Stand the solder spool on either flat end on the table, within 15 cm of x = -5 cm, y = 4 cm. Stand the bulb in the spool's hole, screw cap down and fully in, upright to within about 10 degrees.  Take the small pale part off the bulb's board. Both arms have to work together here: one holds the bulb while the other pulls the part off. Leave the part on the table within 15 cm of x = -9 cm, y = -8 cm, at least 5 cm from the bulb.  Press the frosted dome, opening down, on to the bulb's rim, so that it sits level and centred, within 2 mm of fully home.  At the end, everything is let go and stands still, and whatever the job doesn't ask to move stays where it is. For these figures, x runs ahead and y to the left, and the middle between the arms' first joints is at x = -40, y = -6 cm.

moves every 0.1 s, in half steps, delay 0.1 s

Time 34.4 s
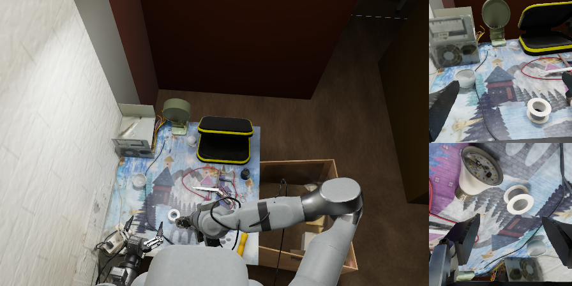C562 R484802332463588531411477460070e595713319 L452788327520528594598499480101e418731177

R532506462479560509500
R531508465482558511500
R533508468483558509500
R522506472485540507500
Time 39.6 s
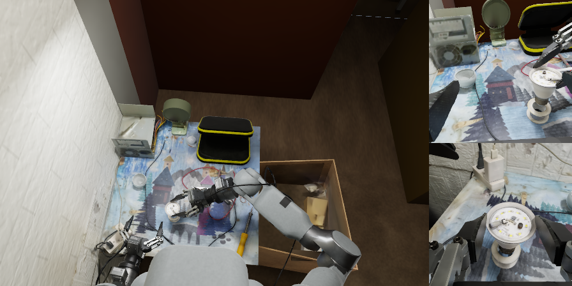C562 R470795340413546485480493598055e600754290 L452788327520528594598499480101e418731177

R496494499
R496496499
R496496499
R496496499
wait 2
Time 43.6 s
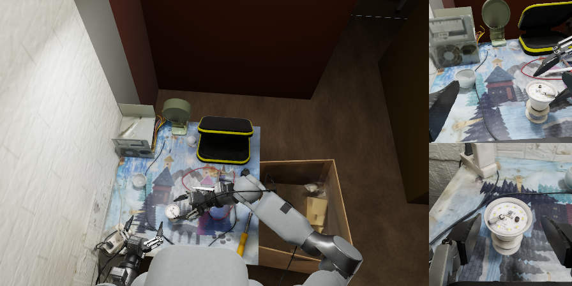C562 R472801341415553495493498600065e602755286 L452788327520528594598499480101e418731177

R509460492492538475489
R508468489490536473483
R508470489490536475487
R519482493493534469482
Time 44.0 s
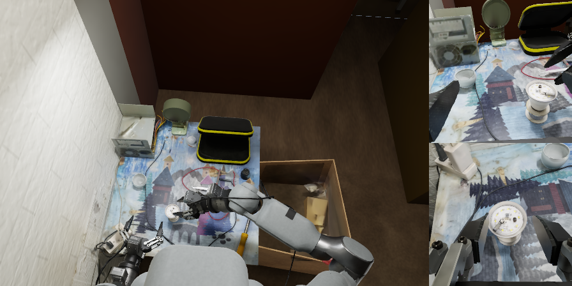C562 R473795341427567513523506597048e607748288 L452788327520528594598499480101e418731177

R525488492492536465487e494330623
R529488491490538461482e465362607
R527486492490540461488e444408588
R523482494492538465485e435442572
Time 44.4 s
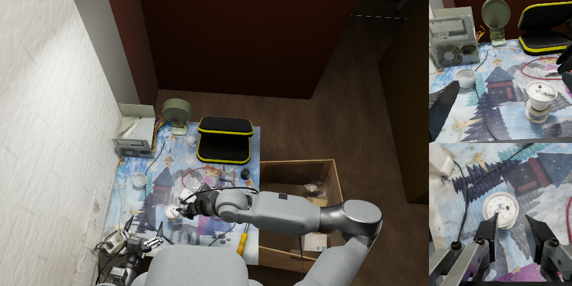C562 R477793341449583524550506586028e606722309 L452788327520528594598499480101e418731177

R515480493493534471490
R506484497495522481494
R500486500496514488500e457446535
R501492506499508494500e477452522
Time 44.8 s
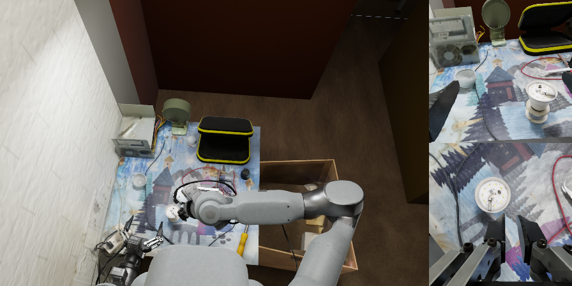C562 R480790339471592527569501573016e595714320 L452788327520528594598499480101e418731177

R504494510
R503500504
hold
hold
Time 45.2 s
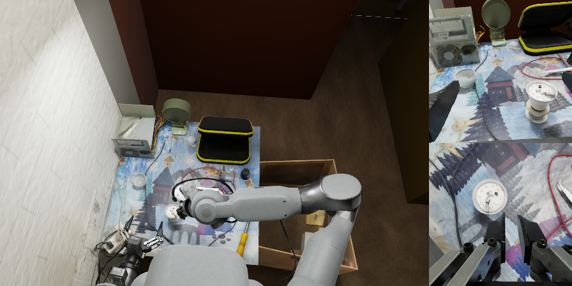C562 R480790340473592528570499571016e592709322 L452788327520528594598499480101e418731178

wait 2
L509514505500504500500e503514506
L534548521501516504500e508552523
L559588539499530506500e516596548
L574612553497538505500e522620571
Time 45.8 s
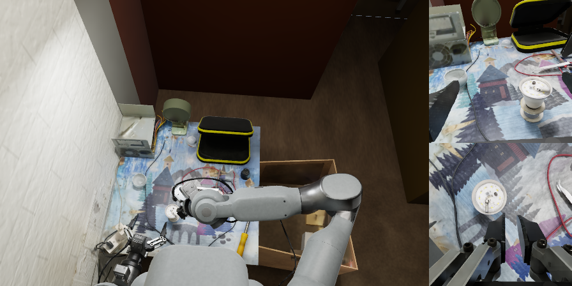C562 R480789341473592528570499571016e592709322 L457795330528528592596500471101e419738181

L573612559495538505500e524620585
L562594555494530503500e521598582
L539558538498518500500e516562558
L515526518500508500500e507526527
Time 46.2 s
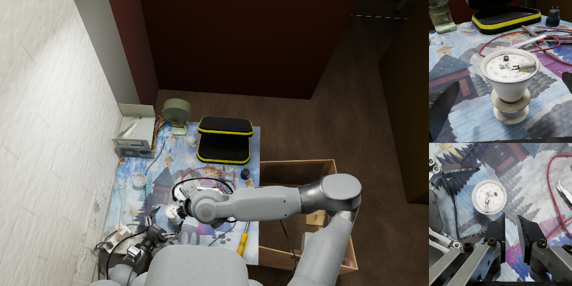C562 R480789341473592528570499571016e592709322 L470814339549532581585502448101e423757195

L503508506
hold
hold
hold
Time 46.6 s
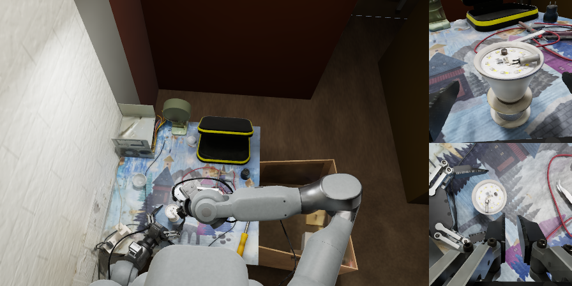C562 R480789341473592528570499571016e592709322 L471817341551532580584501446101e424760198

L502500500500500500460
L502500500500500500460
L502498500500500500460
L500500500500500500460
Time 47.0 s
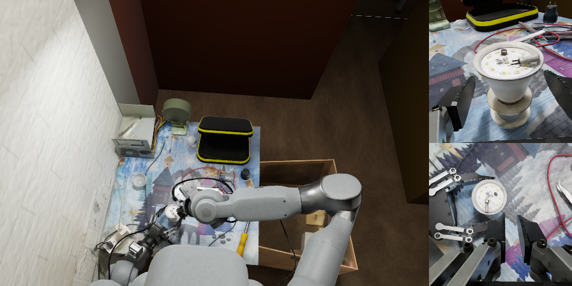C562 R480789341473592528570499571016e592709322 L471817341551532580584502446066e424760198

L500500500500500500460
L500500500500500500473
L500500500500500500482
L500500500500500500482
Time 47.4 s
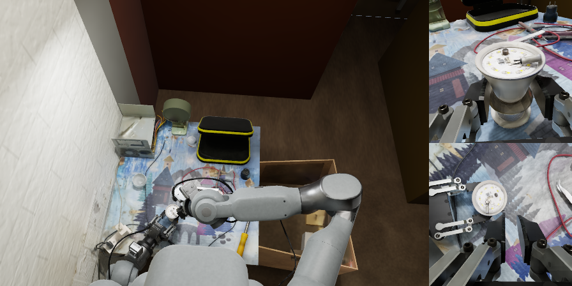C562 R480789341473592528570499571016e591709322 L471817341551532580584502446039e424760198

L500500500500500500482
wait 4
R481518481
R462534464
R462550466e453510520
R474556488e462504516
R489550508
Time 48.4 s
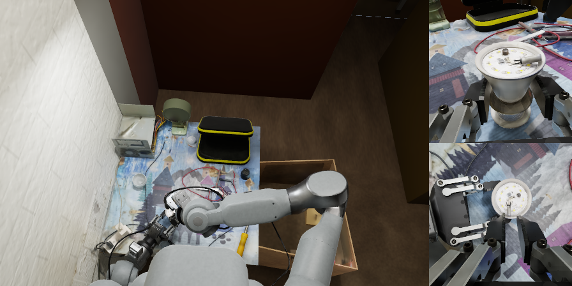C562 R474795335472592527570500572016e585711325 L471817341551532580584502446039e424760198

R491542510
R495528505
R498516500e491488506
R500506498500500500484e493484505
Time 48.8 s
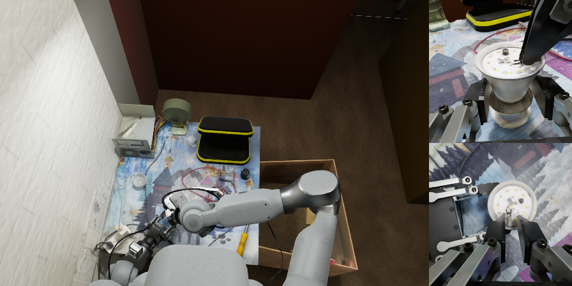C562 R471803337473592528570499571016e582713326 L471817341551532580584502446039e424760198

R502502502502500500484
R500502500500500500492
hold
hold
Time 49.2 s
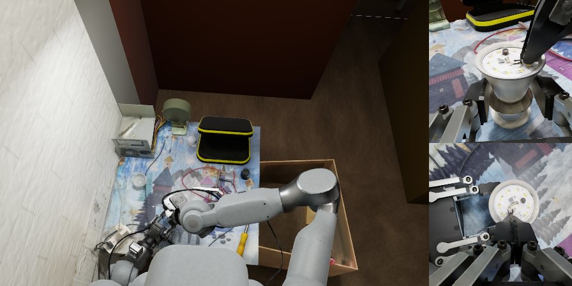C562 R471803337473592528570499571004e581711327 L471817341551532580584502446039e424760198

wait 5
R500498500
R500496500
R500494500
R500490500
R500488500e497476505
R500484500e497472505
R500480502
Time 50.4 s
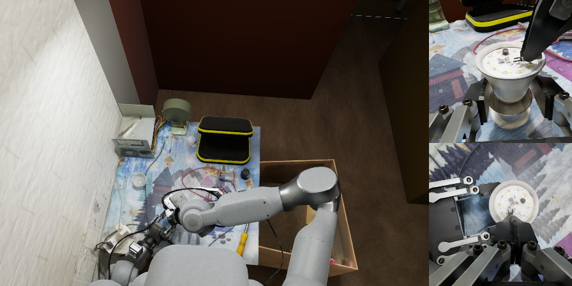C562 R472802337474592528570499571004e581709327 L471816341551532580584502446039e424760198

R500478498
R497484496
R496490499
R498496498
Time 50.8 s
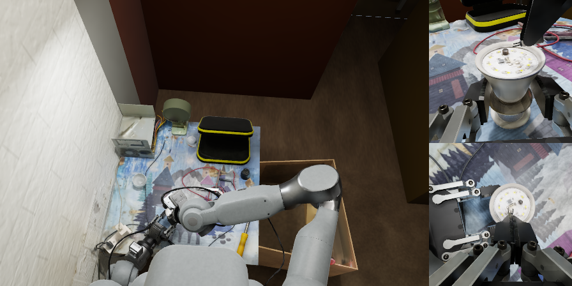C562 R472800337474592528570498571004e580707328 L471816341551532580584502446039e424760198

R498496498
R498496498
R498496498
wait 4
R512498500500498502496 L500500500500500500540
R524494500 L500500500500500500540
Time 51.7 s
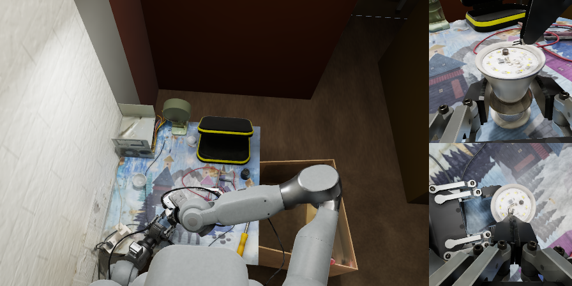C562 R472799337473592528570499572004e582707327 L471817341551532580584502446042e423760198

R545502501505492505496 L500500500500500500540e465492508
R557508499508484509496 L500500500500500500535e455490509
R572530492505484505496e580476458 L506500497500502500523
R568540493505484507496e568476460 L504498499500500498512
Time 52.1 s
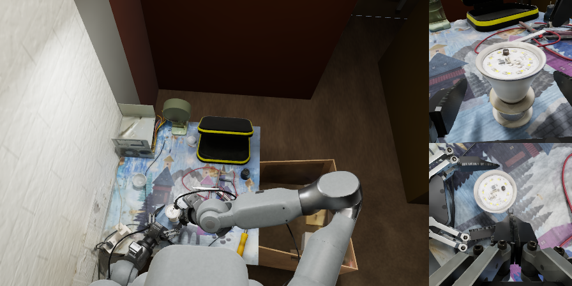C562 R480799338466589529564499577004e594705322 L471817341551532580584502446092e419759199

R562554494505486505496
R560566494503490504496 Le465492510
R545568493500492502496 Le461492510
R544570499500496500496
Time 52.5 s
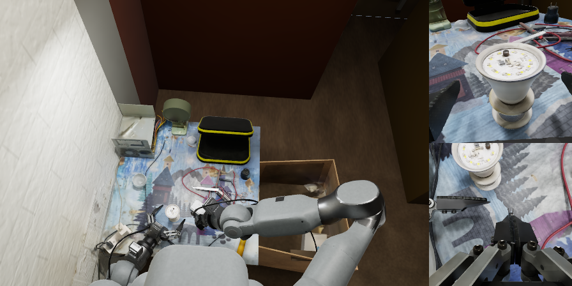C562 R490807337458586529556499583004e604704315 L471816341550532580585501447099e417759199

R526556500
R522546498
R510528498
R506518499
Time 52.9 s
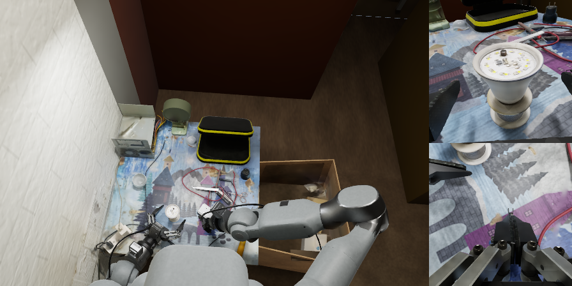C562 R496818337458586529554498584004e607707313 L471817341551532580584501446099e416759200

R502510500 Le485496505
R502506498 Le487496504
R502504498500500500514
R502504498500500500511
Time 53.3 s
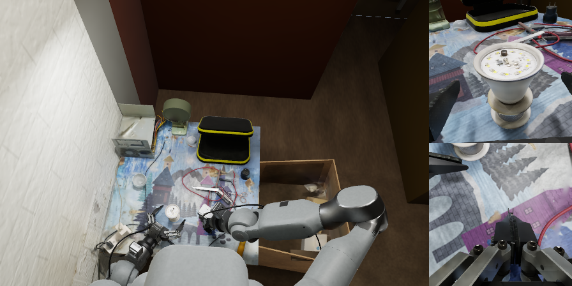C562 R496819337458586529554498584005e607708313 L471817341551532580584501446099e414758200

R502504498500500500508
hold
hold
hold
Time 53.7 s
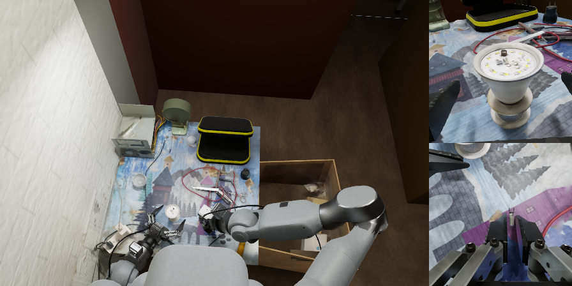C562 R496820337458586529554499584013e607708312 L471817341551532580584501446099e414758200

hold
R500492500
R500484500
R500464500
R496448503
R494460503
R496482501
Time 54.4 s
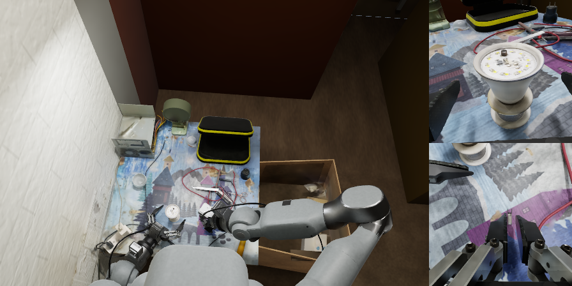C562 R496814337458586529554499584013e608705312 L471817341551532580584501446099e414758201

R500496498
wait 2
L500498498498498498500e499496496
L496488490494494491500e500490488
L495474481491490481500e500478476
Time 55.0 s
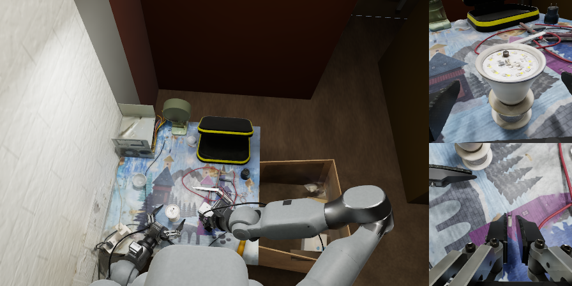C562 R496813337458586529554498584013e609704311 L471816341550532580585499447099e413757200

L489466471486486474500e500466464
L484456466483482468500e501456455
L483448460480478463500e502446449
L485444456477478459500e503438447
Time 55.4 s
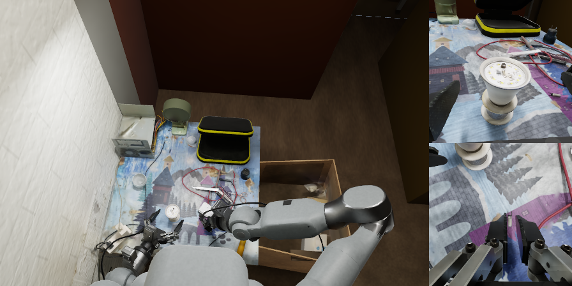C562 R496813337458586529554498584013e609704311 L470808335548530583587475458099e413751193

L486442454477478459500e503434447
L487442456475478459500e504430451
L493444457475480459500e505430455
L496446462477484461500e504434461
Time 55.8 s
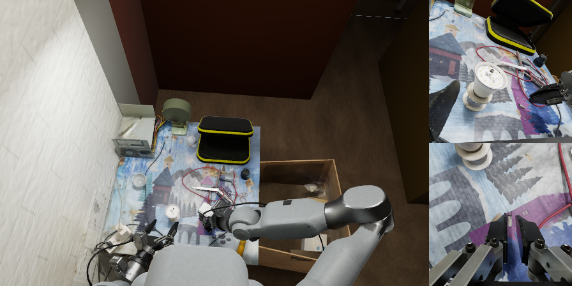C562 R496813337458586529554498584013e609704311 L469795326544531585579443480099e414738183

L498452466480486465500e505440469
L497460472483488472500e504448475
L500470478487492480500e503458481
L500482488492496489500e502474489
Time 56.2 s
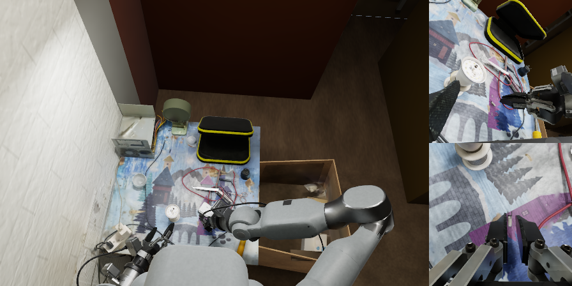C562 R496813337458586529554498584013e609704311 L469786320543531585564423496099e414727178

L499492496e503490495
hold
hold
hold
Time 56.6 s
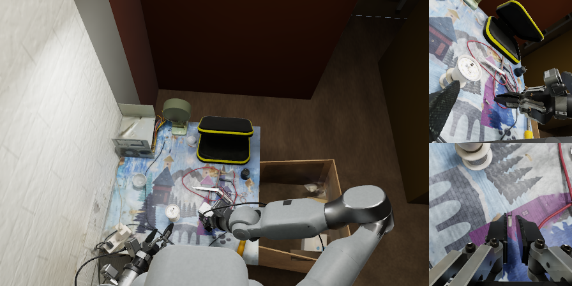C562 R496813337458586529554498584013e609704311 L469784319543532584562421498099e414725177

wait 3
R475480532505494507508
R448462565509490517508
R437454587513492520513
R437460585513492518510
R422470569511492516516
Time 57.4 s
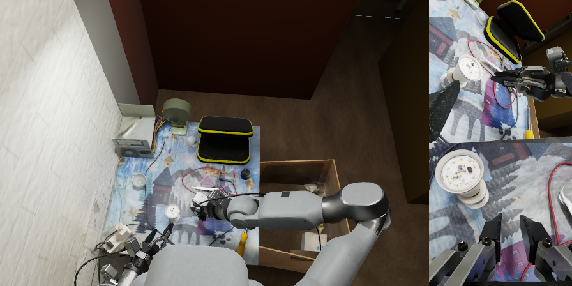C562 R486805348446579530548500587025e606704314 L469784319543532584562421498099e414725176

R411476565511494516512e458538527
R399486553509492517518e450552526
R397494549507494515513
R401502549506496513522
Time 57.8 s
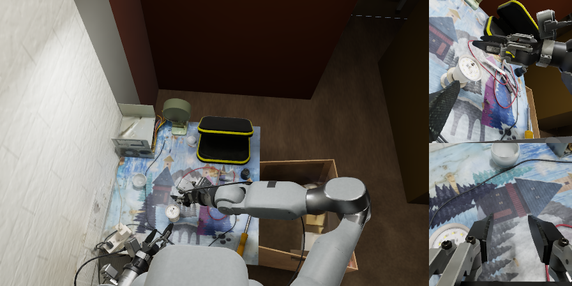C562 R467801359435569532543499590044e597710319 L469784319543532584562421498099e414725176

R406510546508496511517
R422522541506496509521e439554514
R429528538503496508513e444560507
R453526532503500506508
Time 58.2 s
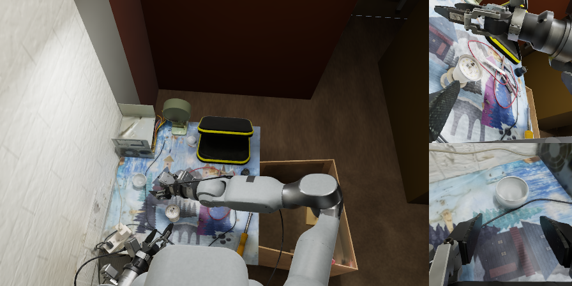C562 R448802367429562532539498592068e583718324 L469784319543532584562421498099e414725176

R465518522
R484510511
R495504505
hold
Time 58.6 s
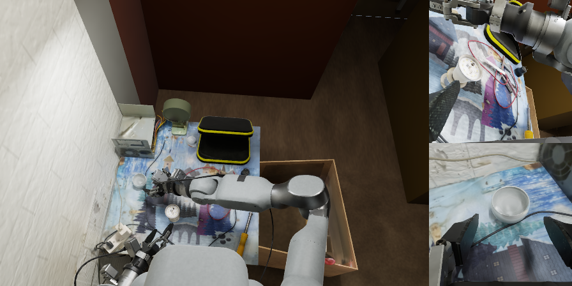C562 R442805370428561532539497592073e577723325 L469784319543532584562421498099e414725176

hold
hold
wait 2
R483514507
R466528514
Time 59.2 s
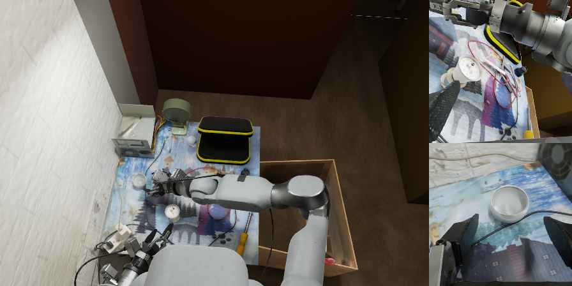C562 R442806371428561533539498592073e576724325 L469784319543532584562421498099e414725176

R460534517
R465534520e459540495
R473528519e470540491
R478524514
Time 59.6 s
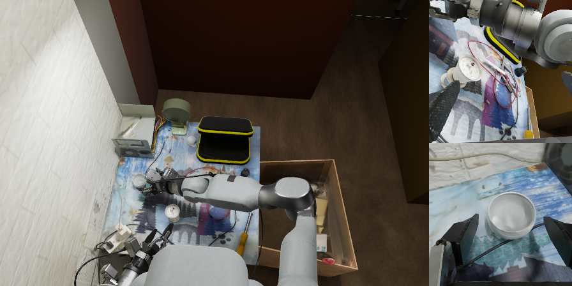C562 R435812373427561532539497592073e569729325 L469784319543532584562421498099e414725176

R485514509
R493508505
R496502503500500500469
R498500500500500502469e503510495
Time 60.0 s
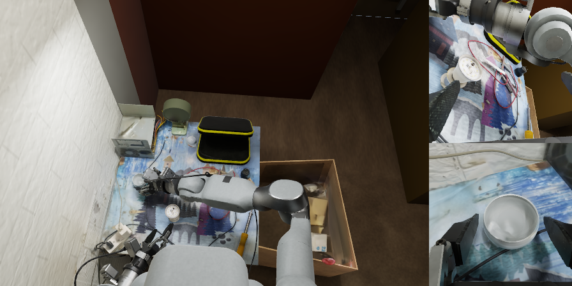C562 R432815375428561533539498592069e565732325 L469784319543532584562421498099e414725176

R500500500500500502477e503510495
R502502498498500500486
R502500502500500498486
R500500502500500500486
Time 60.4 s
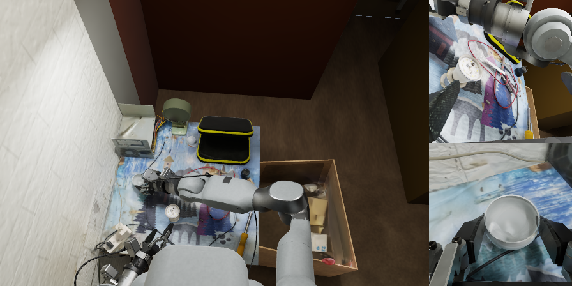C562 R432815375427560532539498592057e565733324 L469784319543532584562421498099e414725176

hold
hold
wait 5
R516462499520486497490
R532424497539470494490
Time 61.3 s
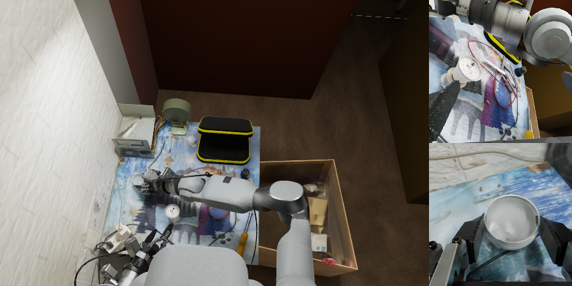C562 R432814375427560533537495593057e567732324 L469784319543532584562421498099e414725176

R541422491549464492490
R540438483553462491490e557454501
R540460473555460489490e554466493
R541464475555462491490
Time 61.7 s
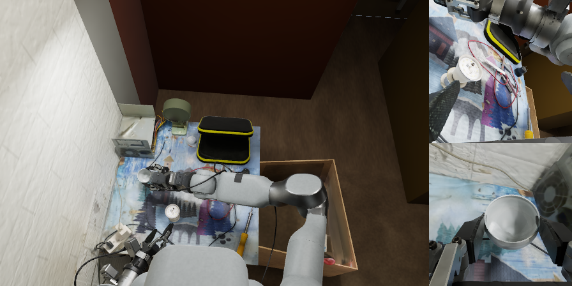C562 R440800373422552534511458590057e577721326 L469784319543532584562421498099e414725176

R541464477555462491490
R545468476557462491490
R542470475559464490490e539464492
R540476469557466491490e537470488
